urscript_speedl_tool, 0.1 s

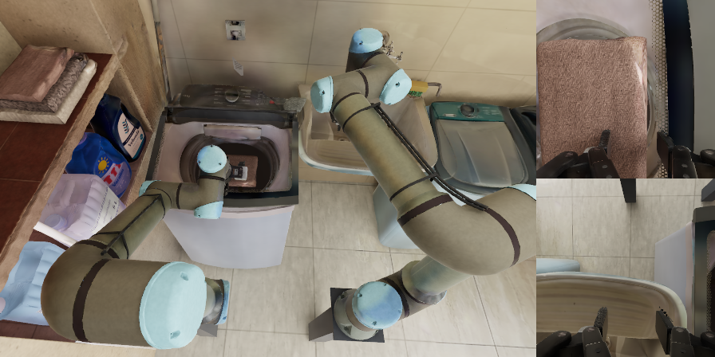R 280 730 656, 9 100 -1, -99 9 5, 51. L -134 929 562, 2 94 35, -5 35 -94, 50. Camera 1059, 2 85 52, 100 -2 0

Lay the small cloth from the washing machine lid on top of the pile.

speedl(in_tool([0.000, 0.000, 0.000, 0.00, 0.00, 0.00]), a=5) # right
rq_move(110) # right
speedl(in_tool([0.002, -0.002, -0.010, 0.00, 0.00, 0.00]), a=5) # left
rq_move(227) # left
